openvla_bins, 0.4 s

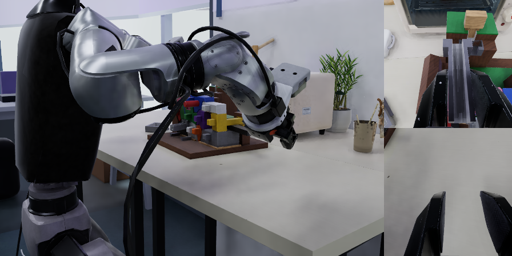R 142 19 635, 42 45 79, 74 34 -58, 34. L -11 -128 1073, 74 42 52, 52 14 -85, 20. Camera 236, 0 -98 -19

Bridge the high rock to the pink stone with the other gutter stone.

128 128 128 128 128 128 105 139 132 124 128 131 129 19
